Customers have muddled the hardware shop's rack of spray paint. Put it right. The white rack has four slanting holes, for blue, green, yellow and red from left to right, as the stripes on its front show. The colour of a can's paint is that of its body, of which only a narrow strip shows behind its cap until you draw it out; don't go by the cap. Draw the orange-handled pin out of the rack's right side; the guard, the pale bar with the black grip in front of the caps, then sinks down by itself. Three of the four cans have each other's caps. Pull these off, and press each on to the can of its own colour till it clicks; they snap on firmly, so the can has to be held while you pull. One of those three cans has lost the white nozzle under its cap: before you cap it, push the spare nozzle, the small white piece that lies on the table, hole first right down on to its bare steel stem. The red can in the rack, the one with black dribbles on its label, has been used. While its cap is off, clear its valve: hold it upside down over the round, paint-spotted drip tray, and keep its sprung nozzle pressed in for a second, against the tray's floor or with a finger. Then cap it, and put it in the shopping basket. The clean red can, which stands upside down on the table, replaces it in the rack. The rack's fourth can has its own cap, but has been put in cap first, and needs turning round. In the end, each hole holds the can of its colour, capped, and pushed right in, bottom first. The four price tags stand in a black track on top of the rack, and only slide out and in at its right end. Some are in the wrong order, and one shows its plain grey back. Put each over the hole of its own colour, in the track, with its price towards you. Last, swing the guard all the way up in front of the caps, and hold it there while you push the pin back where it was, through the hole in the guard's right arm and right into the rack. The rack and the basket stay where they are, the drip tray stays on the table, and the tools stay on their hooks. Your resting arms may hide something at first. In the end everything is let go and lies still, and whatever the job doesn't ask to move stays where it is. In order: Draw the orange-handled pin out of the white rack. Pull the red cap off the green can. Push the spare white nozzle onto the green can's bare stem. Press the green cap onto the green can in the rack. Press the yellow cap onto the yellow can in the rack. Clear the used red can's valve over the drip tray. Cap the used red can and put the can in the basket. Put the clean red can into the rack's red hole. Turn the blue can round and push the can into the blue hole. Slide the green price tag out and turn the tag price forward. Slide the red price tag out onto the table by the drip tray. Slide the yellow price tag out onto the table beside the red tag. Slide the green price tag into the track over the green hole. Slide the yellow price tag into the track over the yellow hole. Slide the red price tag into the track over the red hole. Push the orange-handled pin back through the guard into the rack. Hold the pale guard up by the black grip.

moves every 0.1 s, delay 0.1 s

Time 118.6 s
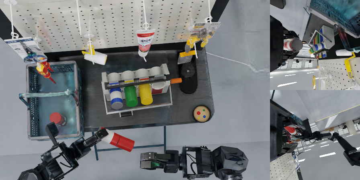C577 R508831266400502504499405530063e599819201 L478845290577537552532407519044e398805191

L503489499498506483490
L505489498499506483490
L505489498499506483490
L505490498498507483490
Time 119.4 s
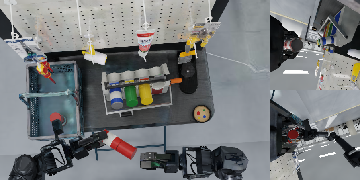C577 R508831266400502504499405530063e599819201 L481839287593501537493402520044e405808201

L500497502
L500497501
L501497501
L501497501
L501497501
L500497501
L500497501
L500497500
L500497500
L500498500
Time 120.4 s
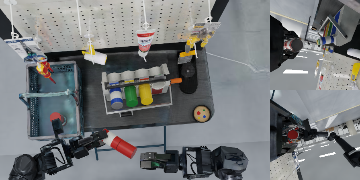C577 R508831266400502504499405530063e599819201 L481839287593501537493402520044e405808201

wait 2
R497501502
R495502504
R488503510500499500500
R482504514500498499500
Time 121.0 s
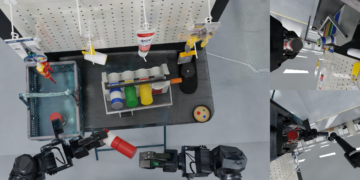C577 R507832267400502503499404530063e597820203 L481838287593501537493402520044e405808201

R479502516
R479502517500498500500
R482501513
R485499511
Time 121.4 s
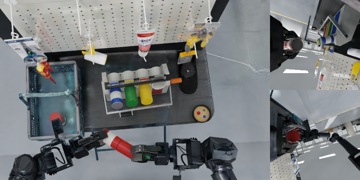C577 R501834272400504501497405530063e592820210 L481838287593500537493402520044e405808201

R492500505500500500460
R497500502500500500460e501497505
R499500500500500500460e503498503
R500500500500499500460
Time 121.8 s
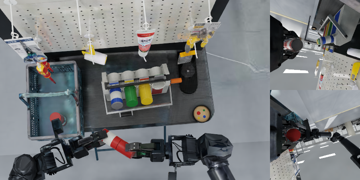C577 R497834275400503501497405530045e589819213 L481838287593500537493402520044e404808201

R500500500500499500460
R500500500500500500460
L501500500500500500521
L501500500500501500521
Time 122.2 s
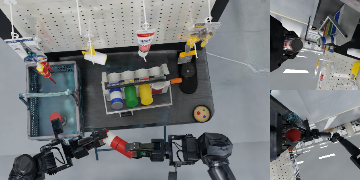C577 R497834275400503500497405530045e590819214 L481838287593500537492402520044e404808201

L501500500500501500519
L500502501500500501506
L500503500
L500503499
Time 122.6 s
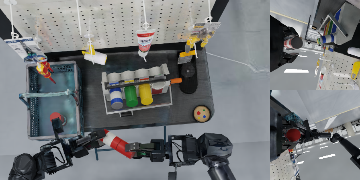C577 R497834275400504500496405530045e590819214 L481837288593499537492402519063e404808202

L500503499
L500504499
L492504497
L485504494
R503500501500502499490 L473505490501499502500
R507500503500504498490 L467505487502499503500
R507502501500503499490 L477505491501500503500
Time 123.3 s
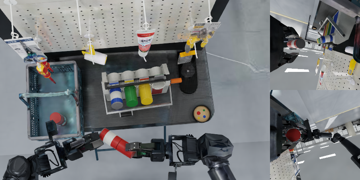C577 R497834275400504502497405530044e590819213 L476837285593499537491402518063e402806200

R514503504499507497490 L487506495506500507500
R522504508498513494490 L490507496511499511500
R530505509498516493490 L490506496514499512500
R531507507497516493490 L493507495515499513500
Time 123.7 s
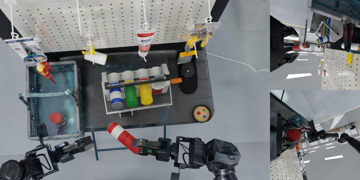C577 R504834280402510517496405531044e595820205 L468839283592505538502400506063e397803195

R530506508497516493490 L494506496515499513500
R529506509498516492490 L494506495514500513500
R527506512498516492490 L494506495514499513500
R526505514498516493490 L493506496515499513500
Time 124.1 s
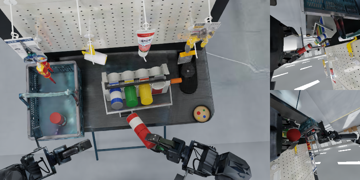C577 R517835285410521539494407535044e600821191 L466840282590513541521404484063e393800190

R525504516498517493490 L493507495515500513500
R524503517498517493490 L494507495515499513500
R522502517498516494490 L495507496515499512500
R519502515498514494490 L496508495513500512500
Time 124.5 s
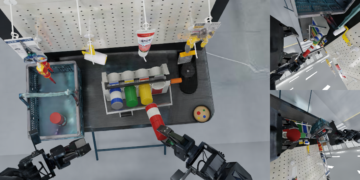C577 R528837293426531559493408539044e599821183 L464842281587519546538416462063e391797184

R511501509499508497490 L497505497507500508500
R506499505500504498490 L499505498509499508500e501503490
R507501506500505498490 L499507501514499511500e503504488
R504500504500503499490 L503507500514499512500
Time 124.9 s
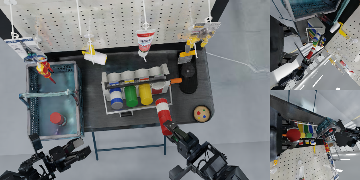C577 R533837297435536567493409542044e597823181 L463843281584523550549429449063e390797181

L504507501514498512500
L505507500515499512500
L506509499514499512500
L506508500514499512500
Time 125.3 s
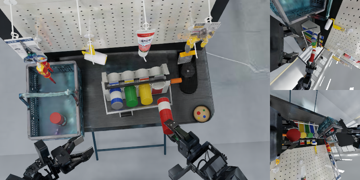C577 R533837298436536568494409542044e596823181 L464845282578525557562453437063e391798177

L506508500515499512500
L505508500515499512500
L505508500514499511500
L503506500507500506500
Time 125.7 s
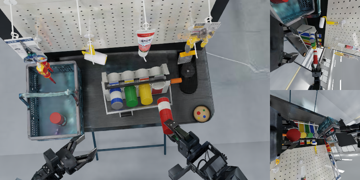C577 R533837298436536568494409542044e596823181 L466847283573525564569480430063e393801175

L503507500508500507500
L503506502513499511500
L504505500508499506500
L501504499
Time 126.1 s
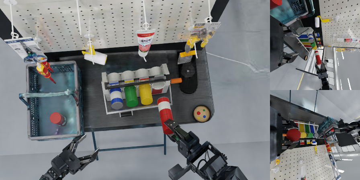C577 R533837298436536568493409542044e596823181 L467849284570524568570498429063e395803175

L499503499
L500502499
L500502499
L500502500
L500502500
L500502500
L499502500
L499502500
hold
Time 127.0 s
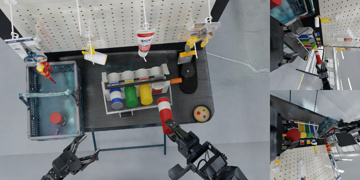C577 R533837298436536568493409542044e596823181 L467849284569524568570499429063e396803174

hold
R499503505
R497505511
R495509519
R493510524499500500490
